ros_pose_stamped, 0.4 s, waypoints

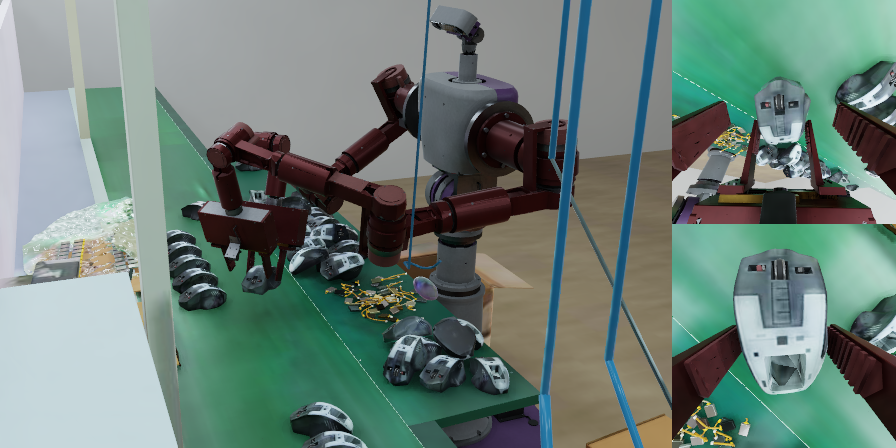R 532 51 107, 24 25 -94, 72 -69 0, 67. L 576 95 143, -23 -22 -95, 70 -71 0, 88. Camera 947 1676 836, -32 -88 -34, -94 34 0
right_pose: {position: {x: 0.5318, y: 0.0514, z: 0.1067}, orientation: {x: -0.906, y: -0.386, z: -0.159, w: 0.068}}
right_gripper: {position: 0.0674}
left_pose: {position: {x: 0.5763, y: 0.0951, z: 0.1432}, orientation: {x: 0.912, y: 0.375, z: -0.151, w: 0.061}}
left_gripper: {position: 0.0881}

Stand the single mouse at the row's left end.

right_pose: {position: {x: 0.5867, y: 0.0496, z: 0.0815}, orientation: {x: -0.961, y: -0.217, z: -0.170, w: 0.037}}
right_gripper: {position: 0.0637}
left_pose: {position: {x: 0.5395, y: 0.2246, z: 0.1465}, orientation: {x: 0.961, y: 0.253, z: -0.111, w: 0.028}}
left_gripper: {position: 0.0880}
